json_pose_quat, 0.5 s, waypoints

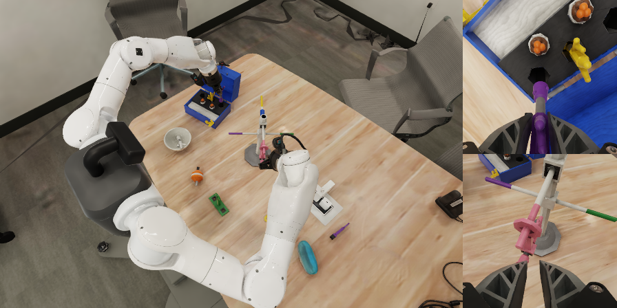R 469 -131 268, 24 61 -76, 95 -31 6, 13. L 572 336 150, 25 -8 -97, 36 93 1, 13. Camera 44 -447 1146, 31 41 -86, 79 -61 0
{"right": {"position": [0.469, -0.131, 0.268], "rotation": [0.183, -0.754, -0.557, -0.297], "gripper": 0.013}, "left": {"position": [0.572, 0.336, 0.150], "rotation": [0.130, 0.180, 0.975, -0.019], "gripper": 0.013}}

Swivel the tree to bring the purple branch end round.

{"right": {"position": [0.508, -0.110, 0.286], "rotation": [0.196, -0.736, -0.596, -0.256], "gripper": 0.000}, "left": {"rotation": [0.127, 0.178, 0.975, -0.025], "gripper": 0.006}}
